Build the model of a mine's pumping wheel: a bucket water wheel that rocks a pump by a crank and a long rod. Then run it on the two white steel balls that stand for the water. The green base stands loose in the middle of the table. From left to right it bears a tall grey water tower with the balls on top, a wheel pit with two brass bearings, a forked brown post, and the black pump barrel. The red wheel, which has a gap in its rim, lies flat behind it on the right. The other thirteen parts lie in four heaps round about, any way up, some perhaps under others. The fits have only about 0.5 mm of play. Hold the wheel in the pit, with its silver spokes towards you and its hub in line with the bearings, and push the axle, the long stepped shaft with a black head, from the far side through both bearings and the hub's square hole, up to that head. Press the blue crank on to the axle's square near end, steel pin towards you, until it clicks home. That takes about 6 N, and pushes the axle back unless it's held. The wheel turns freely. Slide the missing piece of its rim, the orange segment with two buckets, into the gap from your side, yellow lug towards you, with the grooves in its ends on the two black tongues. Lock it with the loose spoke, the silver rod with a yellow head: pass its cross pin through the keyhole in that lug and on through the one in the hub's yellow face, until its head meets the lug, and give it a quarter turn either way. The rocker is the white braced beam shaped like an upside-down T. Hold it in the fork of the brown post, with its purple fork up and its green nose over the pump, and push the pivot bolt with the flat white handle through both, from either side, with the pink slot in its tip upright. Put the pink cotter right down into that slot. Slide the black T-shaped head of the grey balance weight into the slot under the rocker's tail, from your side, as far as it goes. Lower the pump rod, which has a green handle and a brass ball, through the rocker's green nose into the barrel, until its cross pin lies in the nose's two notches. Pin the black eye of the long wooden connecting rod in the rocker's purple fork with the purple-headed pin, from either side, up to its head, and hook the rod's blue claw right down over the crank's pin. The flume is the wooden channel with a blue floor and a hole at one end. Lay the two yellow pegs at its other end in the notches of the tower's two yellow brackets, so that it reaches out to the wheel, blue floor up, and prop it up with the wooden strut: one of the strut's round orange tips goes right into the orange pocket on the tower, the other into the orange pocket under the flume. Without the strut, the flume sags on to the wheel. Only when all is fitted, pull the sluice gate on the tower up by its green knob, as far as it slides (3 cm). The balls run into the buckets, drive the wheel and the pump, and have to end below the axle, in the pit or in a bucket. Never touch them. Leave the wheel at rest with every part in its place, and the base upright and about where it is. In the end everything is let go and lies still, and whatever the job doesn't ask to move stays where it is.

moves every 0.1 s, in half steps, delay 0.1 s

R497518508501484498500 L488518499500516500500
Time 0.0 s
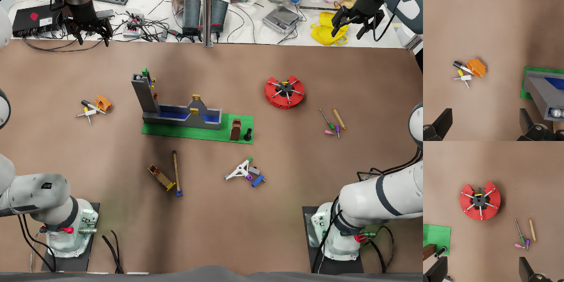C563 R618660433492600501600508500088e629605314 L393676436494599492600507500088e368607325

R495536516504468498500 L474536500499532497500
R493552522504456498500 L461550501499546497500
R491562525505450496500 L451558499501550496500
R491564528505448496500 L448556495501552496500
R491562528506446494500 L448554492502552497500
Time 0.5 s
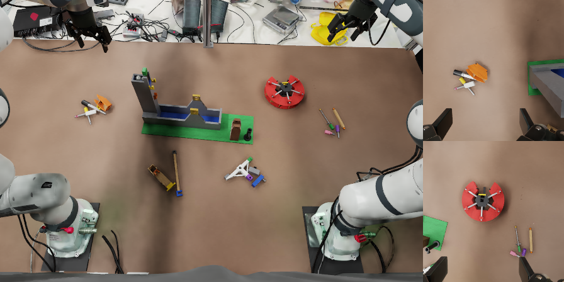C563 R617667436492600501598507521088e628605316 L389684437494600492598504478088e368607325

R492560526506446494500 L450548489502554497500
R493558524506446494500 L452546485502554497500
R493556524506446494500 L452544482503554499500
R495556526506446494500 L452542482503554499500
R495558526507446493460 L450542481503554499469
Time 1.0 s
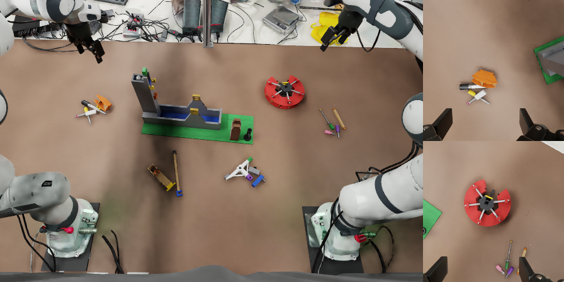C563 R615678441493600502585505552088e628607320 L381696438495600494585501447088e366607325

R495558526506444492460 L449542483503554499469
R495558526506444492460 L446544484503554499471
R493558524504446493471 L446544484504554501487
R494558527504446493487 L448544485504554501500
R494558527504446493495 L448544485504554501500
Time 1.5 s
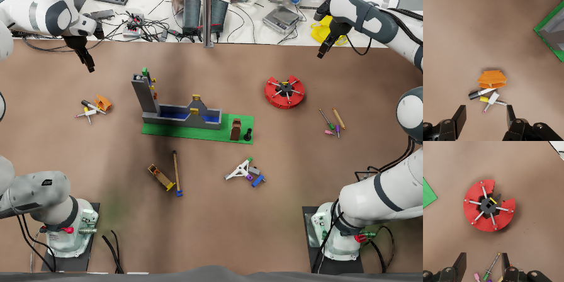C563 R613690445495600502562501578045e627608325 L373707437495600495562500422057e365607325

R494558527504446493500 L448542485503554502500
R494558527504444493500 L447542486503554502500
R494556527504444493500 L446544488502556504500
R494556527504444493500 L446546491502556504500
R494556527504446493500 L445548492502556504500
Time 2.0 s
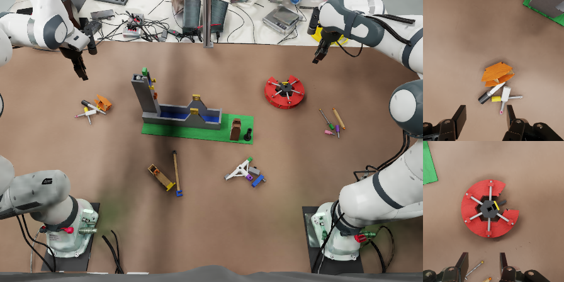C563 R611701450496600503532498595042e626611330 L366717436496600498532499405057e363607325

R496558528503446495500 L446552495502556504500
R496558528503446495500 L446556498502556504500
R497558529503446495500 L447558501501556506500
R497558529504446493500 L447560501499556504500
R497556529504446493500 L447560501499556504500
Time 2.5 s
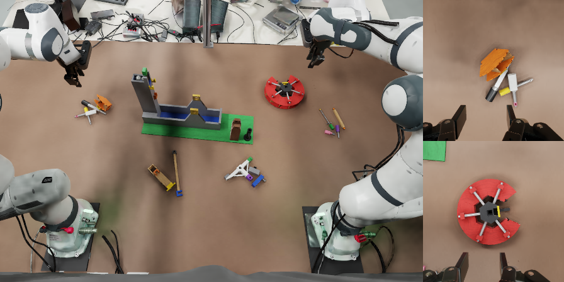C563 R609713454498600504499496600042e626614336 L357727435495600500498500400057e361608326

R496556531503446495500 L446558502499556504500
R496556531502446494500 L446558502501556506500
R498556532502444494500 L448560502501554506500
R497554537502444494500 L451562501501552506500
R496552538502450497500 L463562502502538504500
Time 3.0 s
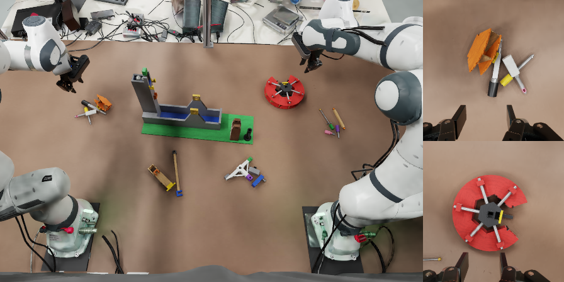C563 R608724457500600504465496594042e625618342 L349738435495600502465500406057e357610331

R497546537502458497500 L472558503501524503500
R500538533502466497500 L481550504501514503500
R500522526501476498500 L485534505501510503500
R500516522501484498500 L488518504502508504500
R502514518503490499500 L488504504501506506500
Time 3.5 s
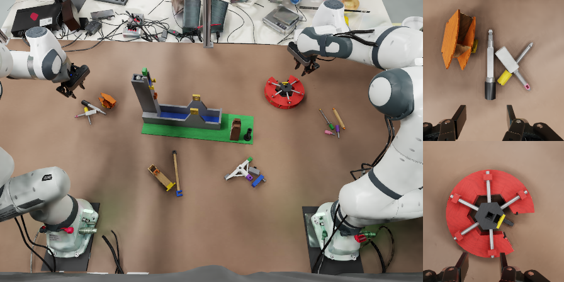C563 R607733460500600504445497583042e625622348 L347748435496600502455500411057e354613336

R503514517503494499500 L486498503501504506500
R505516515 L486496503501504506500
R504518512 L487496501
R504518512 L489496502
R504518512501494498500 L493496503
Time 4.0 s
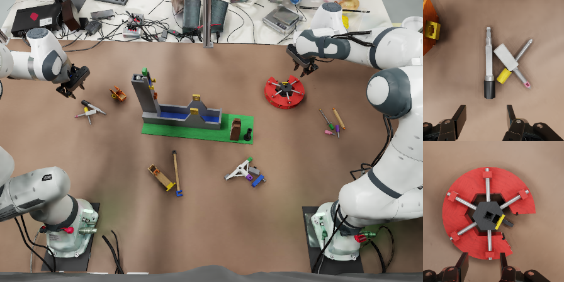C563 R607737461500600504443497582042e626623350 L345748435494600503453500412057e354613337

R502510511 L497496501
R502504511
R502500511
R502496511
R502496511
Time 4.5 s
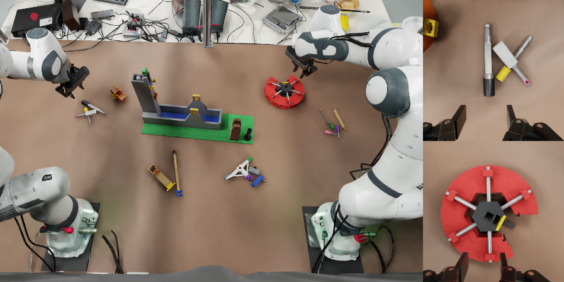C563 R607739461501600504442497582042e626624351 L345748435494600503452500412057e354613337

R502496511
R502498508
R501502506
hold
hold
